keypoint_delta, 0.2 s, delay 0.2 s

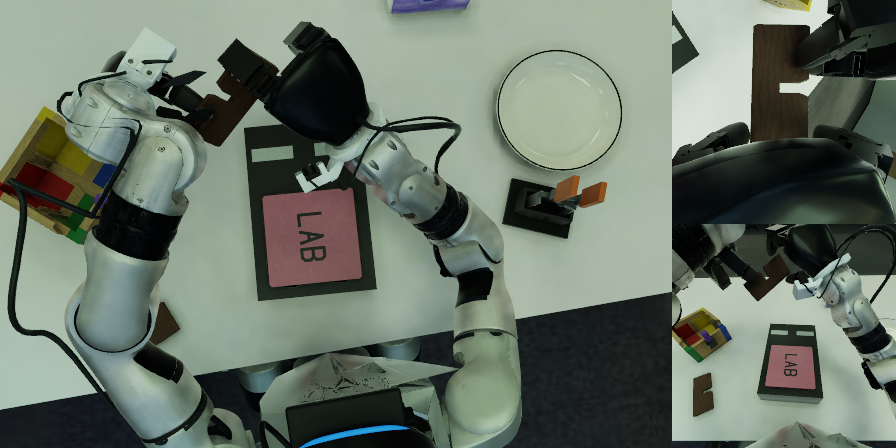R -82 515 220, -68 60 42, -62 -78 11, 54, tips -32 53 130, -32 115 124, -56 44 53. L -137 537 181, 73 68 6, -48 45 75, 7, tips 20 76 119, 26 95 121, 53 41 49. Camera 780, 0 99 12, 100 0 0

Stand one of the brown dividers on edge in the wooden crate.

R520483487506505500497495502t500500500 L500500500504497495496503506i500500500
